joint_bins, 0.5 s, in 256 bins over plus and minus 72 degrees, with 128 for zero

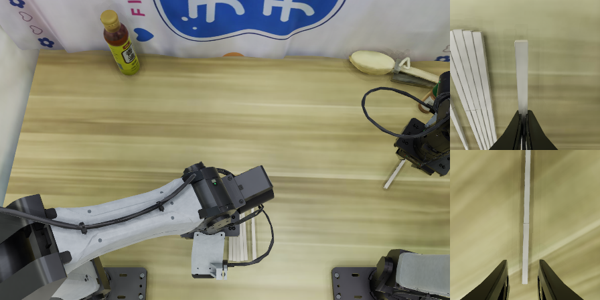R joints -15 85 52 -54 0 22, 243 -343 55, 6 -2 -100, -60 -80 -2, 27. L joints -65 89 55 -57 -1 115, 110 55 51, 1 1 -100, -1 100 1, 5. Camera -17 27 854, 33 0 -94, 0 -100 0

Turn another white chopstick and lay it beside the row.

128 129 129 128 128 128 73 128 128 128 128 128 128 0
